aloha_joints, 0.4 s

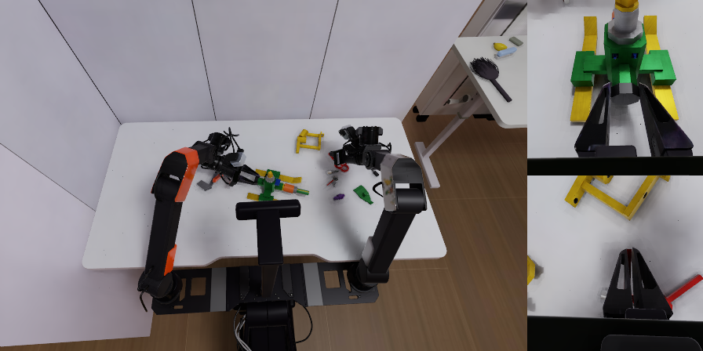R joints -4 109 -61 1 29 -12, 427 -273 50, 57 44 -70, 40 -89 -23, 5. L joints -24 132 -91 32 -67 75, 332 19 43, -28 -88 -38, -95 30 0, 29. Camera -144 24 921, 49 -3 -87, -5 -100 1
[-0.416, 2.301, -1.582, 0.550, -1.164, 1.316, 0.31, -0.062, 1.898, -1.073, 0.024, 0.503, -0.204, 0.05]

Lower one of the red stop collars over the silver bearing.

[-0.416, 2.301, -1.582, 0.550, -1.164, 1.316, 0.25, -0.064, 1.918, -1.023, -0.052, 0.505, -0.205, 0.00]
